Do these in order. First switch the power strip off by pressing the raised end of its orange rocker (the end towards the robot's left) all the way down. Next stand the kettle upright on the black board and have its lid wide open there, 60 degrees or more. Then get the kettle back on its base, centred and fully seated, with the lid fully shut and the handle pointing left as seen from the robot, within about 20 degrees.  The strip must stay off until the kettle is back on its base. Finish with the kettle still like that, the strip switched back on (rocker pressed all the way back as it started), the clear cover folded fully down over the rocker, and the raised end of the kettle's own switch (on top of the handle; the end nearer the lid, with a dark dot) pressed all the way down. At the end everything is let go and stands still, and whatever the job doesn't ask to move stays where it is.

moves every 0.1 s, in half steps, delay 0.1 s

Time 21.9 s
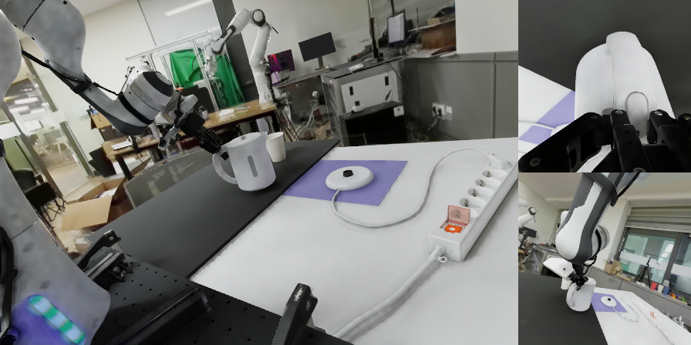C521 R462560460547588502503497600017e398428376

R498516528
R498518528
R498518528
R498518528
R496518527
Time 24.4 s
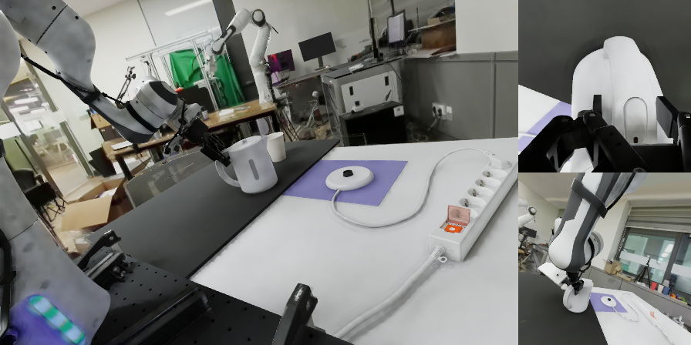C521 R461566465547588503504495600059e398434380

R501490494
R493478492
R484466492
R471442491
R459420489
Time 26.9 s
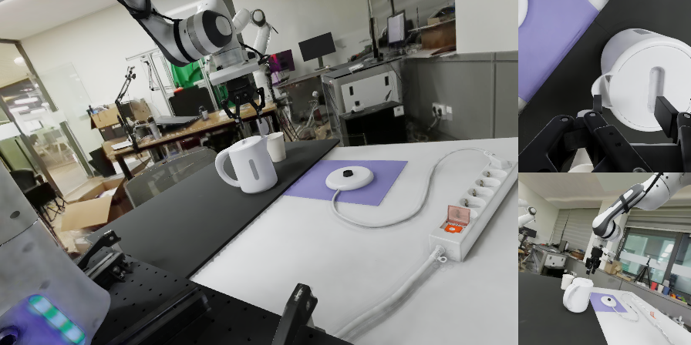C521 R488544464503600501400503500054e444421367

R484550506498494508500
R487546505499496506500
R488534506502496505500
R490526506502496505500
R490518506502496505500
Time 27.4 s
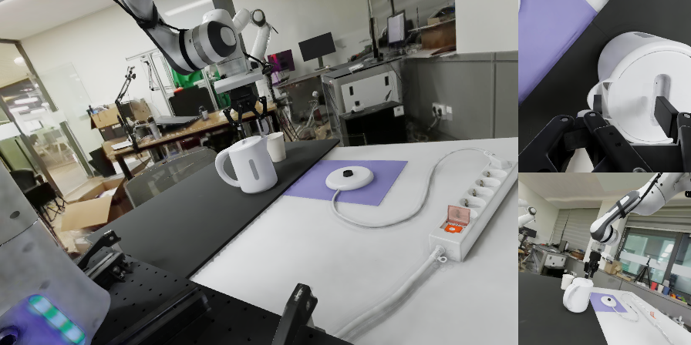C521 R487550464502600499400502498054e445424370

R490516506503496504500
R488516506502496505500
R488516503502496505500
R489516504
R494510504
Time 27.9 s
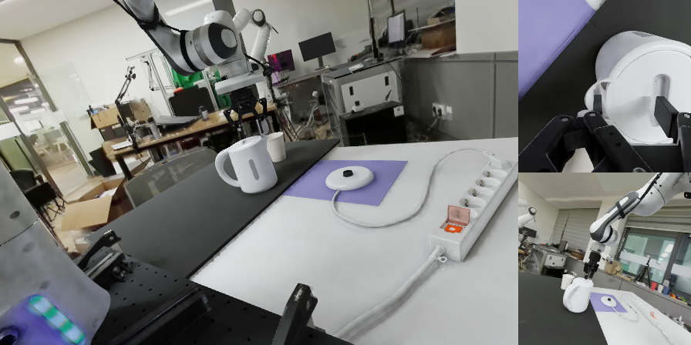C521 R487551464500600499400500496054e446425370

R497506505
R498502504
hold
hold
hold
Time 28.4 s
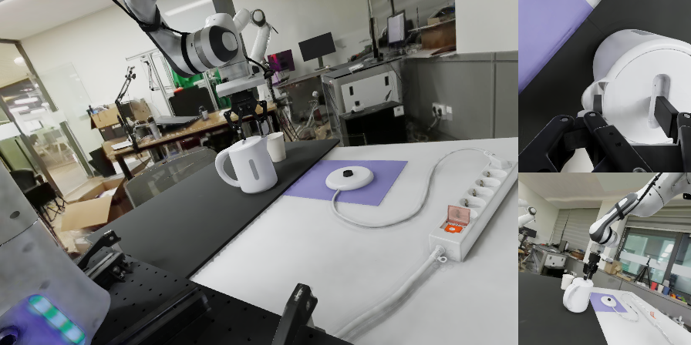C521 R486552465499600500400499496054e446426371

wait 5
R502504501
R500512504
R500514504
R500518504
R503518504
R503518504
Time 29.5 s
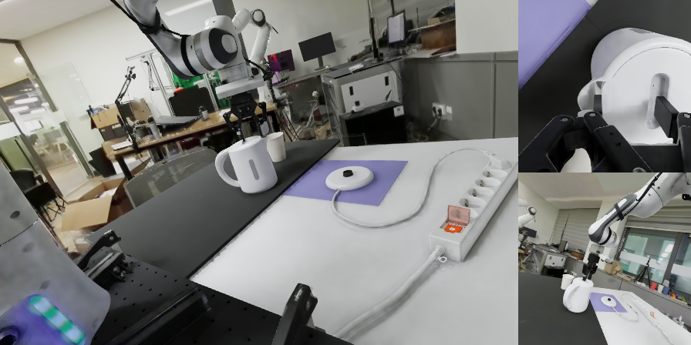C521 R485554465499600500400499495054e446426371

R505514503
R505508503
R504508502
R504508502
R504508502
R504508502
R502508501
R502508501
R500508500
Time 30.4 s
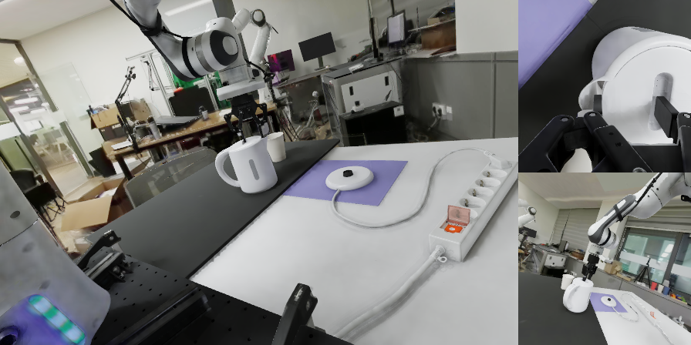C521 R486555465500600500400500495054e446427372

R500508500
R501508498
R499508497
R499504497500502500460
R499502497500502500460
R497498496499502493460
R495496496500500487460
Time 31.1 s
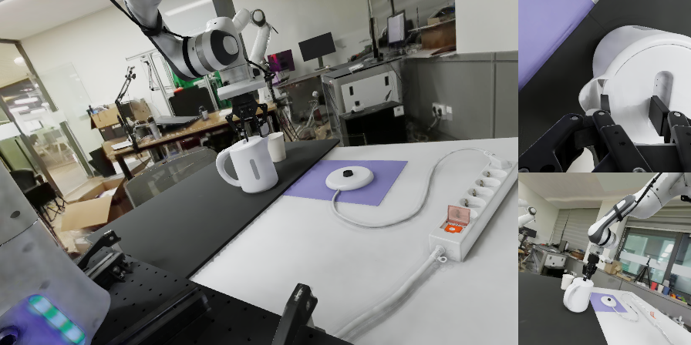C521 R486554466500600500400500496042e445427372

R495488496499500473460
R494482495502502463460
R489474490503502453490
R485468484503502446490
R483464481503502442490
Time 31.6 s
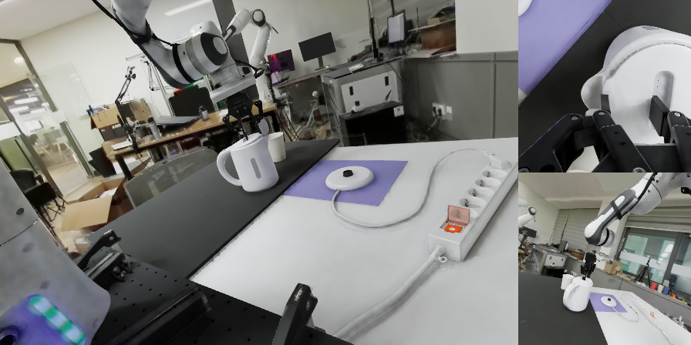C521 R487552468518598501402518495042e438426374

R480464477503502437490
R479464474504502440490
R477466474504502440490
R477470474505502443490
R477470474504502444490
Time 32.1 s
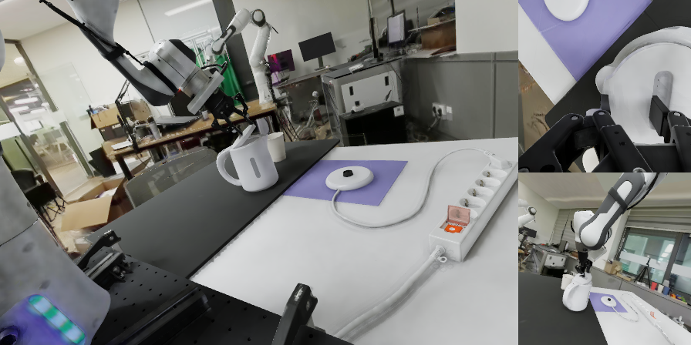C521 R483545468555583503417555495042e419423375

R478470476503504444490
R478472476503504442490
R477472478503504442490
R477474478503504442490
R479476479503504444490
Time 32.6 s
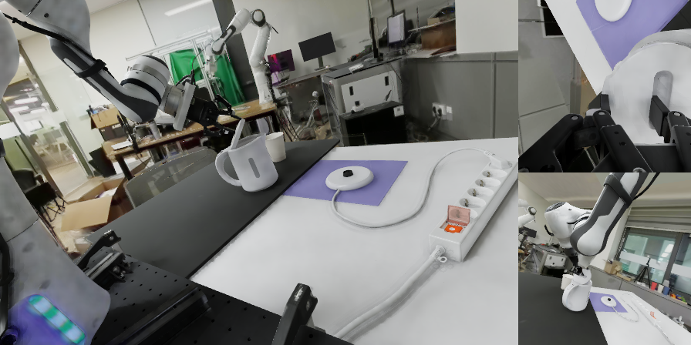C521 R477540468580559505441581497042e401427375

R484478482502504445490
R490480484500504449490
R493482488500504453490
R498486490500502462490e470542512
R501488489499502469490e480534510
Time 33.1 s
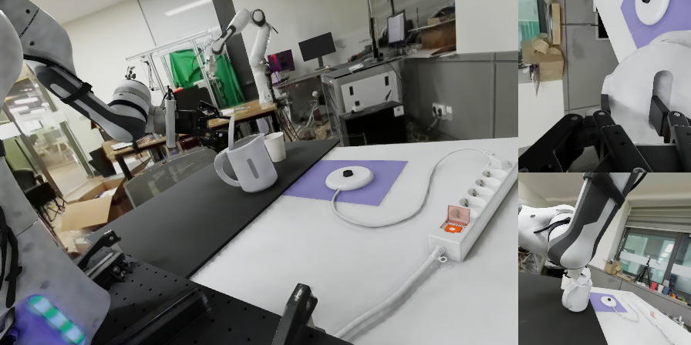C521 R472537466594533505467594499042e388435377

R502490490500502478490
R503492488499502484490
R503494488499502488514
R503494488499502493509
R503494488498502495509
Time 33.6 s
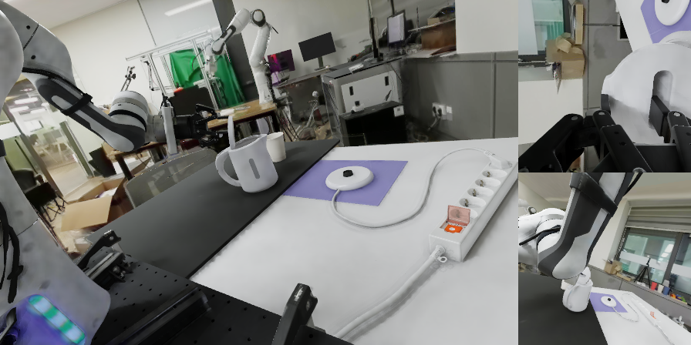C521 R471537466597523505477597499045e385440378

R503492488
R502492490
R503494495
R503498495
R504498497
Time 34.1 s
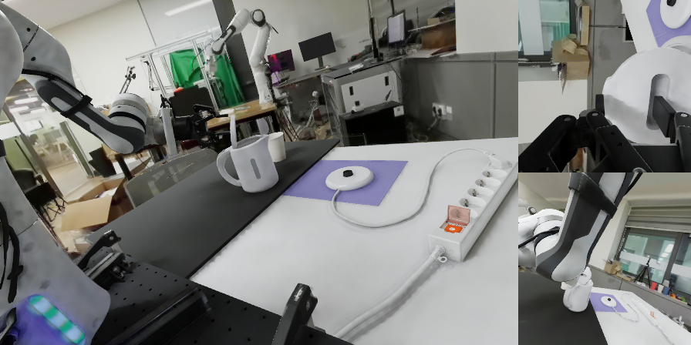C521 R471536465598520505480598498051e384440378

R504500497
hold
hold
hold
hold
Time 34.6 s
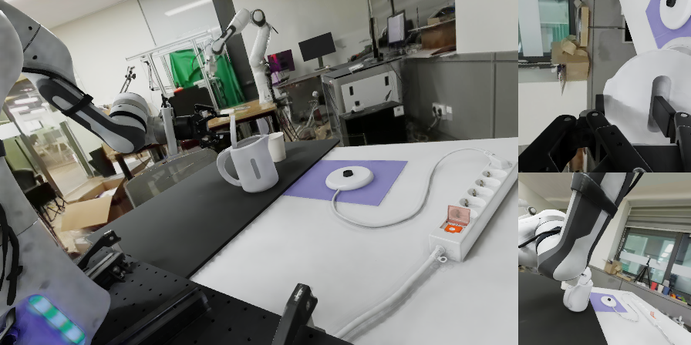C521 R472536465598521504480598499051e385440378

R487498496
R478496496
R471494495
R469492496
R476492495
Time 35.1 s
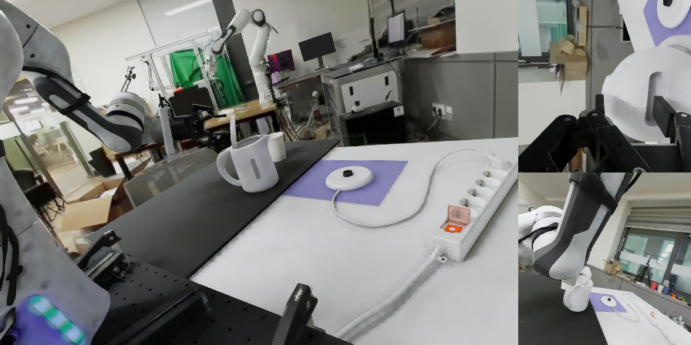C521 R469535465598521504479598499051e385439377

R485494495
R492498494
R494500493
R494500493
R496500494
R497500492
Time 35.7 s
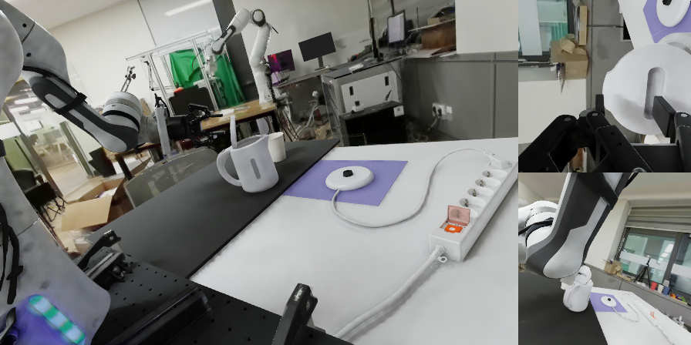C521 R467535466598521505479598499051e385438377

R501500494
R502500496
hold
hold
R503500504
